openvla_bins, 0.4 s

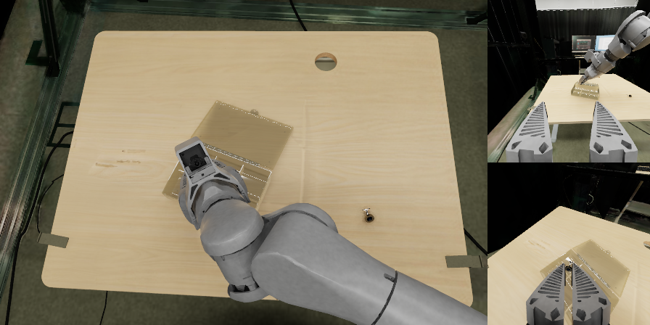R -83 10 748, -24 -25 94, 88 -45 11, 16. L -195 257 561, 10 -74 66, 99 6 -9, 119. Camera 783, -7 -36 -93

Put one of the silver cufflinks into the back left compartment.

124 124 143 128 128 128 20 128 128 128 128 128 128 252
